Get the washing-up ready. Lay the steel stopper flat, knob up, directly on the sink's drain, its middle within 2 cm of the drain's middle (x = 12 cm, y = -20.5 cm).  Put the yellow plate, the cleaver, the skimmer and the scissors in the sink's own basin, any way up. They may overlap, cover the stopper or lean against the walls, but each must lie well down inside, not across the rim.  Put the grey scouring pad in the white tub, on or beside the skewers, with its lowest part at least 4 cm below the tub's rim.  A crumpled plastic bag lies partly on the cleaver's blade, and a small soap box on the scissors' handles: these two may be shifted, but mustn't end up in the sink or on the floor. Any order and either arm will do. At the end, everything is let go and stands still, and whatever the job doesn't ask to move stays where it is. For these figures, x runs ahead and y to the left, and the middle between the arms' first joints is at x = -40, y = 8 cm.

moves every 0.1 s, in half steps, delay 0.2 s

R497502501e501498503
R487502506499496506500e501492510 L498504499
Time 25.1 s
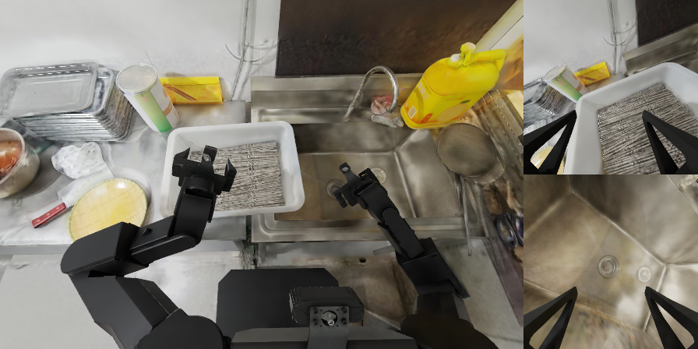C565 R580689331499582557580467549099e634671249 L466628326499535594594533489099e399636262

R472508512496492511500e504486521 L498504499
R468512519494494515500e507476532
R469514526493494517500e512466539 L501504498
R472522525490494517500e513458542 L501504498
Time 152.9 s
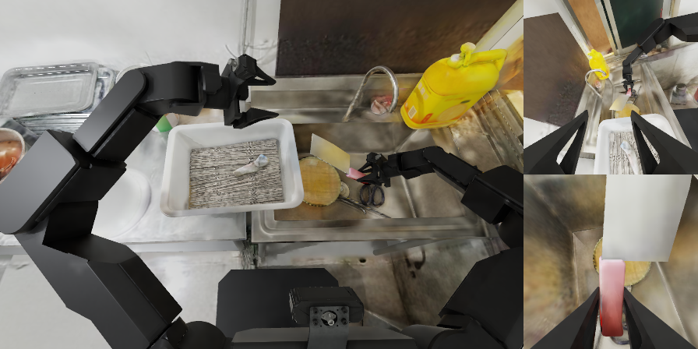C565 R590689339437577511520502598032e641605280 L509584332590536523509537408064e408585276

R501554503495502488490 L502500497
R506566510497504485490
R501578514497504482490e471546527 L502500497
R498556503495502488490e482536515
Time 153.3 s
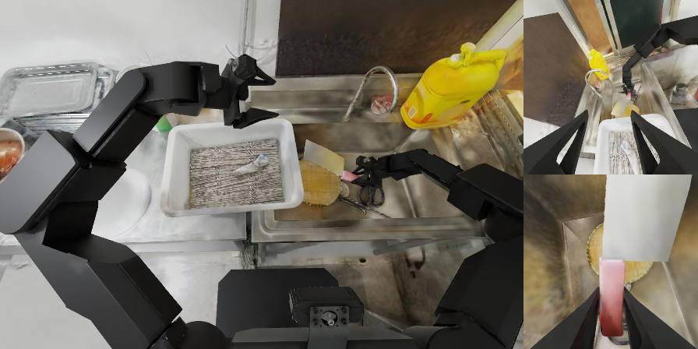C565 R589699341445582511521501598032e636609284 L509584332590536523509537408064e408585276

R499552509497506489490
R503554523500506484490
R497568521498506483490
R495552504496502491490
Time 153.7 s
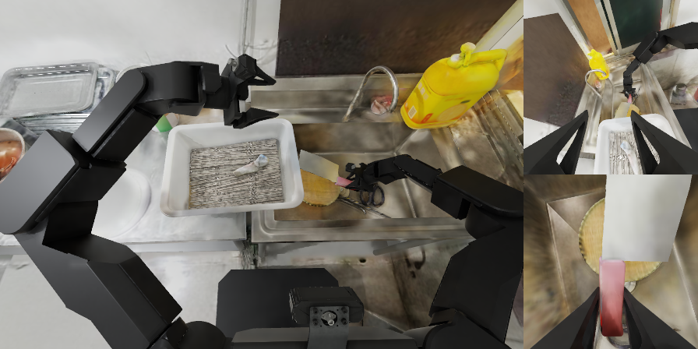C565 R588712342454588509522501598032e631616288 L509584332590536523508537408064e408584276

R505558499494502490490
R511566509497504485490
R519554515499506486490
R505544503498502492490e481536505
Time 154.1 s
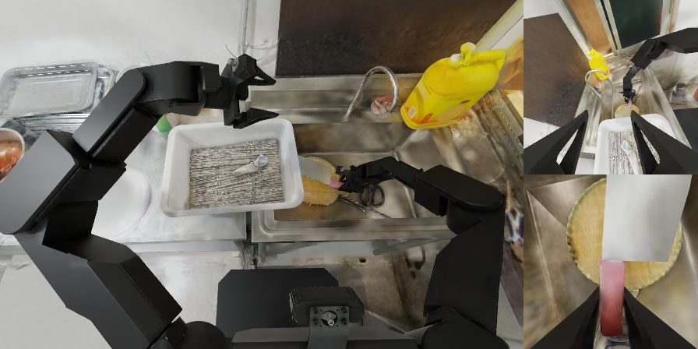C565 R585723343460591508523501597032e624622293 L509584332590536523508537408064e408584276

R510540503498502492490e486532501
R510542506499506495490
R509540508501504494490
R507522508
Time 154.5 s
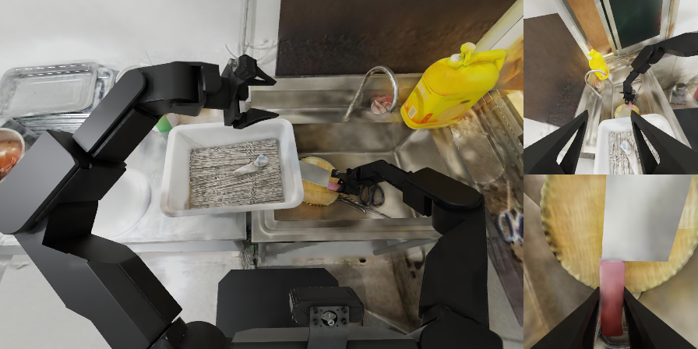C565 R586732343466594507523501597032e620628295 L509584332590536523508538408064e408584276

R510508506
R511504504499504497520
R511504504499504497520
R511504504501502498518
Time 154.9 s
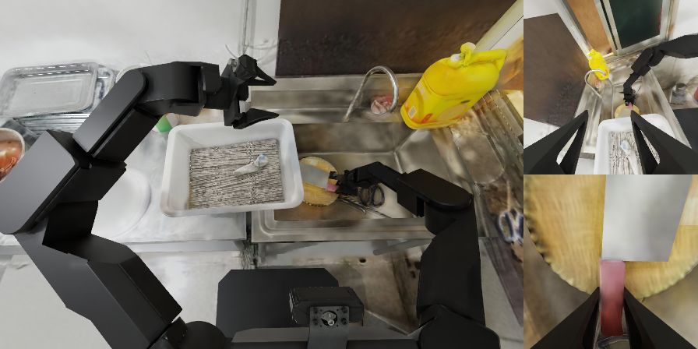C565 R585735344467594507523501597032e617631295 L509584332590536523508538408064e408584276

R508504502
R509504501
R509504501
R509504501
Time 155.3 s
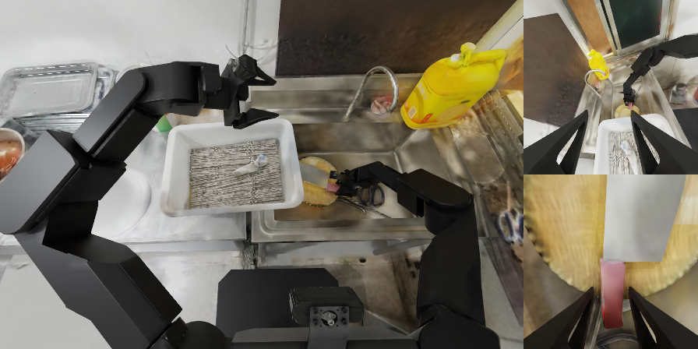C565 R586735344467594508524500597050e618631295 L509584332590536523508538408064e408584276

R511474497
R516444496
R508432498
R522424506
R516426496
R508434493
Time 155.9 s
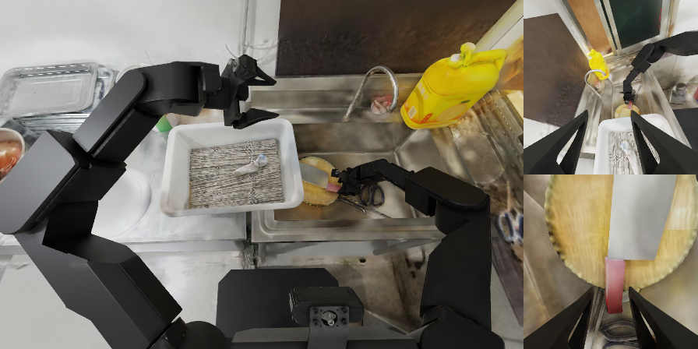C565 R586727343468595507523500597050e622625294 L509584332590536523508538408064e408584276

R509430496
R513426494
R514432496
R517430498
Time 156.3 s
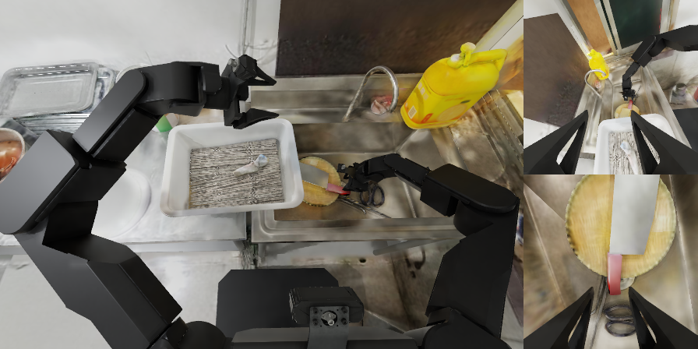C565 R588714342468595507523501597050e629617290 L509584332590536523508538408064e408584276

R513434494
R514434496
R512458500
R510468499
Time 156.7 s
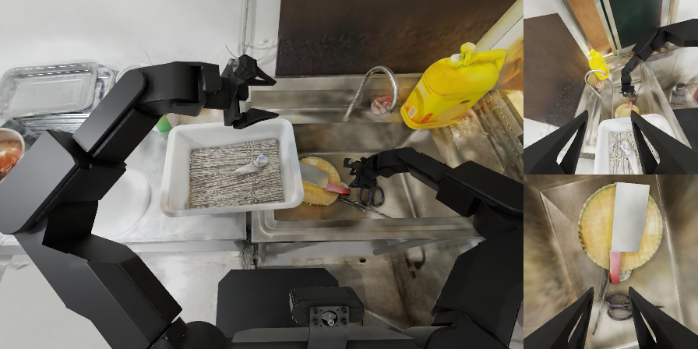C565 R590702341468595507523501597050e634610286 L509584332590536523508538408064e408584276

R509470496
R512462500
R513466501
R513476498
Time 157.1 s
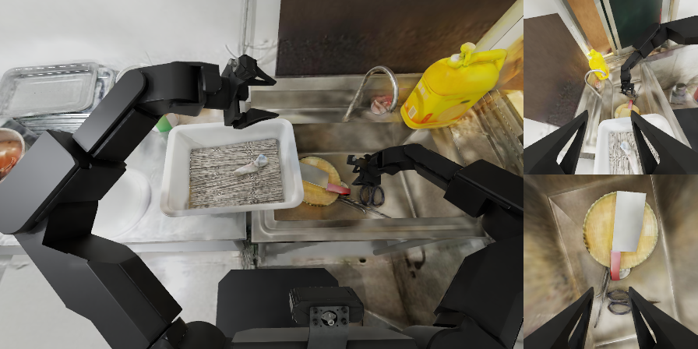C565 R590696340468594507523501597050e636607284 L509584332590536523508538408064e408584276

R511480497
R510480499
R511478501
R512478500
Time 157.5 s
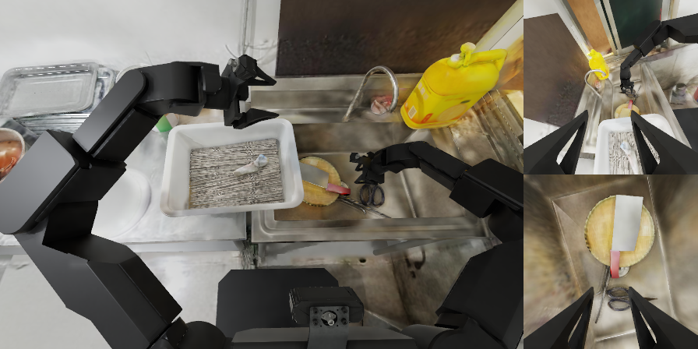C565 R591692340468594507523500597050e638604283 L509584332590536523508538408064e408584276

R512484500
R512490500
R509494501
R509496501
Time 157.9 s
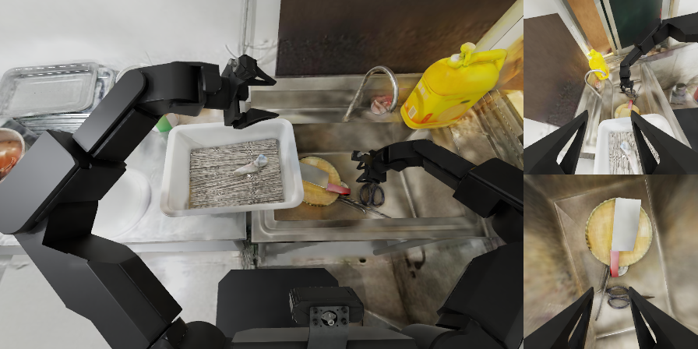C565 R591689340468594507523500597050e638603282 L509584332590536523508538408064e408584276

R509496501
R509496501
R509496501
R509496501
R509496501
R506496501
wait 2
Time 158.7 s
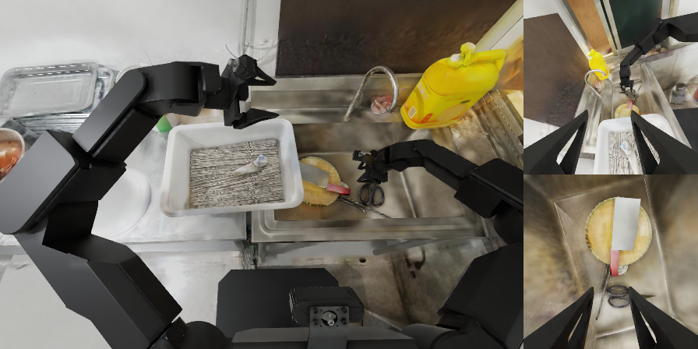C565 R592689340468594508524500597050e639603282 L509584332590536523508538408064e408584276

hold
hold
hold
hold
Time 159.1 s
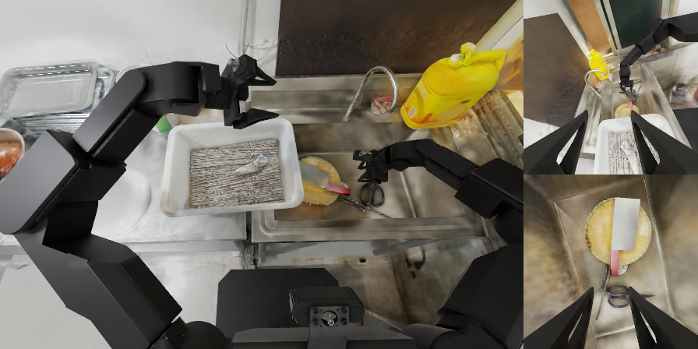C565 R592689340468594508524500597050e639603281 L509584332590536523508538408064e408584276

hold
hold
hold
hold
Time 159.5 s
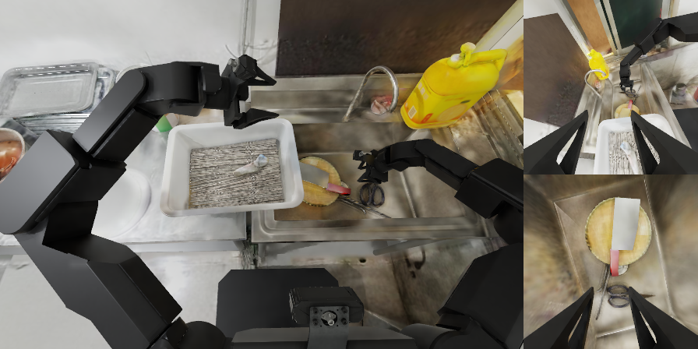C565 R592689340468594508524500597050e639603281 L509584332590536523508538408064e408584276

hold
hold
hold
hold
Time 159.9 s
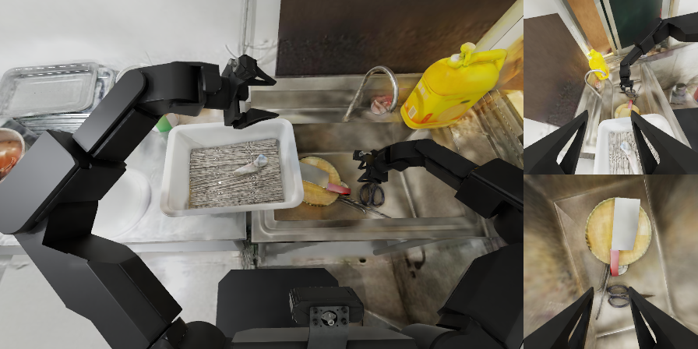C565 R592689340468594508524500597050e639603281 L509584332590536523508538408064e408584276

done
